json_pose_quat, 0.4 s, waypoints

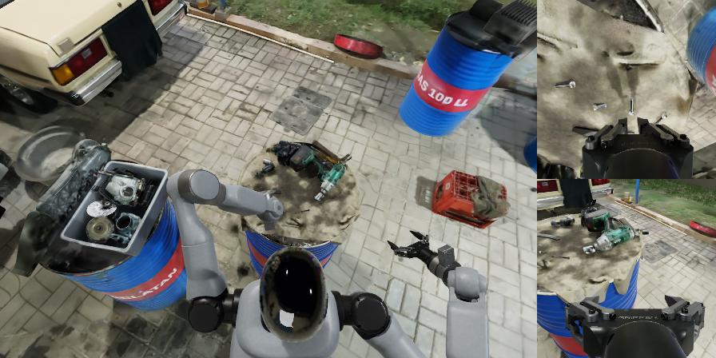R 304 -453 165, 74 31 -60, 40 -92 2, 102. L 490 104 32, 48 13 -87, -28 96 0, 17. Camera -112 41 1252, 52 2 -85, 2 -100 -1
{"right": {"position": [0.304, -0.453, 0.165], "rotation": [0.084, -0.873, -0.188, -0.442], "gripper": 0.102}, "left": {"position": [0.490, 0.104, 0.032], "rotation": [0.253, -0.135, 0.957, 0.034], "gripper": 0.017}}

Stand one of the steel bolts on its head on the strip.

{"left": {"position": [0.486, 0.103, 0.010], "rotation": [0.253, -0.132, 0.958, 0.033], "gripper": 0.016}}
